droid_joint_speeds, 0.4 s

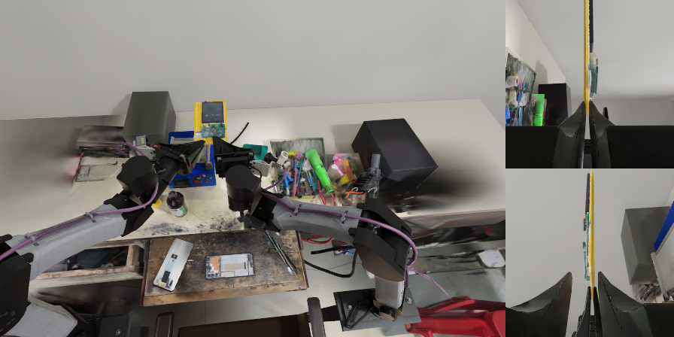R joints 57 117 82 34 53 93, 410 24 261, 100 7 -1, -1 4 -100, 25. L joints -37 98 57 40 -9 -90, 416 76 255, 88 -47 -3, 2 -1 100, 3. Camera -19 -11 814, 52 -8 -85, -9 -100 3

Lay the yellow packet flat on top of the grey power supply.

[0.17, -0.28, -0.43, 0.12, 0.17, 0.02, 0.52, 0.17, 0.01, -0.05, 0.06, 0.17, 0.01, 1.00]
